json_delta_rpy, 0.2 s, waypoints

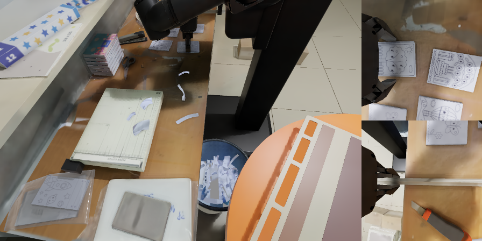R 53 -423 25, 0 0 -100, 4 -100 0, 20. L 214 -64 4, 1 -6 -100, 11 -99 6, 102. Camera 76 841 620, 14 -54 -83, -99 -15 -7

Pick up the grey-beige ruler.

{"right": {"position": {"x": 5.6, "y": 20.8, "z": 21.2}, "rotation": {"roll": -0.3, "pitch": 0.2, "yaw": 0.1}, "grip": 0.00}, "left": {"position": {"x": -2.4, "y": 2.0, "z": 3.6}, "rotation": {"roll": -0.1, "pitch": 0.2, "yaw": -0.2}, "grip": 0.97}}
